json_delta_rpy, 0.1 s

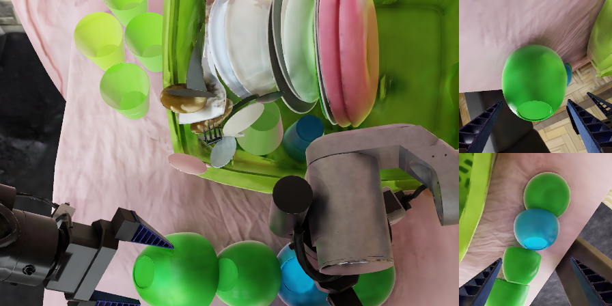R 209 -105 151, -11 -7 -99, -89 -44 13, 102. L 199 119 101, -14 -77 -63, 75 -50 45, 103. Camera 179 6 974, 22 0 -98, -1 -100 0

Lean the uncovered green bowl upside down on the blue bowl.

{"right": {"grip": 1.00}, "left": {"position": {"x": 1.3, "y": 11.4, "z": 10.8}, "grip": 1.00}}
